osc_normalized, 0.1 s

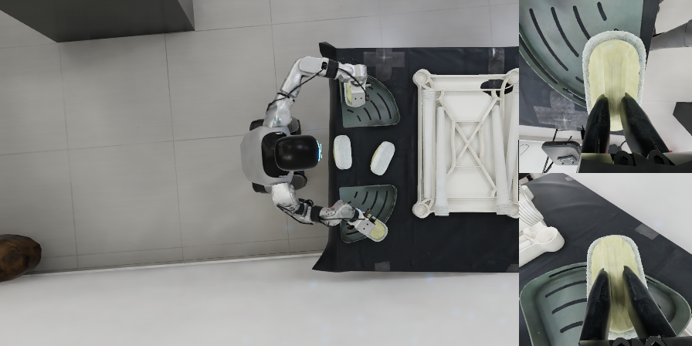R 324 -301 102, 65 -50 -57, -64 -76 -6, 13. L 317 237 97, 9 -13 -99, -100 4 -9, 12. Camera -5 -26 1987, -4 -2 -100, 99 -9 -4

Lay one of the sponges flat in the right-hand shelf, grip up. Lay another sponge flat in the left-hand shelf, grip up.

[-0.021, -0.002, 0.004, 0.006, 0.034, 0.198, 1.00, 0.004, 0.000, 0.004, 0.003, -0.006, -0.002, 1.00]
